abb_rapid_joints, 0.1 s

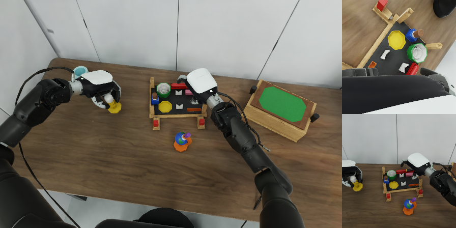R joints -41 -18 37 8 -50 8 16, 543 2 108, 8 49 -87, 65 64 42, 75, tips -61 103 171, -57 199 166, -39 119 98, -57 126 97, -77 128 95. L joints -40 60 -36 2 12 -5 -38, 455 263 110, -35 -37 -86, 77 -64 -4, 26, tips 56 131 170, 52 177 163, 41 124 102, 57 127 101, 77 129 98. Camera 37 -9 846, 48 6 -88, 13 -99 0
T_ROB_R: MoveAbsJ [-41.0,-18.0,36.8,8.0,-49.8,7.7,16.2], vmax, fine, tool0;
T_ROB_R: g_MoveTo 75.5;
T_ROB_R: Set_thumb [-61.2,102.5,171.1];
T_ROB_R: Set_index [-57.1,198.7,166.1];
T_ROB_R: Set_middle [-39.4,119.3,98.1];
T_ROB_R: Set_ring [-56.6,125.6,97.3];
T_ROB_R: Set_little [-76.6,127.9,94.6];
T_ROB_L: MoveAbsJ [-39.7,59.8,-36.1,2.0,11.6,-5.4,-37.7], vmax, fine, tool0;
T_ROB_L: g_MoveTo 25.7;
T_ROB_L: Set_thumb [55.9,130.8,170.2];
T_ROB_L: Set_index [51.8,177.5,162.8];
T_ROB_L: Set_middle [41.3,124.1,101.8];
T_ROB_L: Set_ring [56.7,126.6,100.5];
T_ROB_L: Set_little [77.2,128.8,98.1];

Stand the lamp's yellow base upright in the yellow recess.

T_ROB_R: MoveAbsJ [-33.7,-21.7,34.6,-1.5,-53.3,8.2,14.2], vmax, fine, tool0;
T_ROB_R: g_MoveTo 81.5;
T_ROB_R: Set_thumb [-61.1,103.3,171.2];
T_ROB_R: Set_index [-57.1,198.4,166.2];
T_ROB_L: MoveAbsJ [-46.9,51.2,-38.5,2.5,15.4,-1.6,-39.0], vmax, fine, tool0;
T_ROB_L: g_MoveTo 0.0;
T_ROB_L: Set_index [51.7,177.3,162.8];
